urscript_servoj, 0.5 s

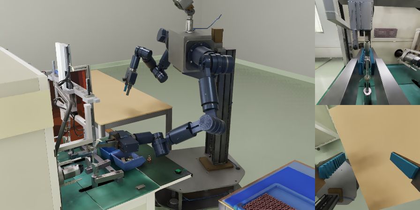R joints 109 -65 58 130 25 -115 -134, 380 -422 121, 31 2 -95, 0 -100 -2, 92. L joints -96 -51 142 -81 83 64 -131, 676 547 201, 95 29 10, 29 -96 1, 9. Torso joints 540. Base. Camera 795 2010 917, -24 -91 -34, -97 26 0
servoj([1.9111, -1.1397, 1.0109, 2.2701, 0.4365, -2.0053, -2.3385]) # right
rq_move(1) # right
servoj([-1.6799, -0.8966, 2.4768, -1.4141, 1.4436, 1.1205, -2.2860]) # left
rq_move(229) # left
set_torso([0.540])
set_base([0.000, 0.000, 0.0000])

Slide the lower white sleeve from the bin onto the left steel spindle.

servoj([-1.6962, -0.9234, 2.4782, -1.3304, 1.4778, 1.1090, -2.3458]) # left
rq_move(242) # left
set_base([0.000, 0.000, 0.0003])
